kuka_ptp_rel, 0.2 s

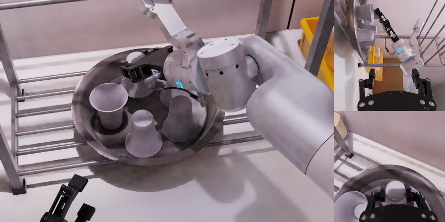R joints 74 1 -68 -32 63 31 0, 752 10 136, 74 39 -55, 46 -89 0, 35. L joints 11 26 3 -120 -121 19 16, 467 125 182, 82 -57 0, 0 1 100, 68. Camera 116 76 782, 62 -12 -78, -18 -98 0

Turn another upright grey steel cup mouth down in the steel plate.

R: PTP_REL {A1 0.55, A2 -1.36, A3 -0.73, A4 3.09, A5 -0.51, A6 -0.40, A7 1.70}
R: GRIP(0.3)
L: GRIP(69.4)
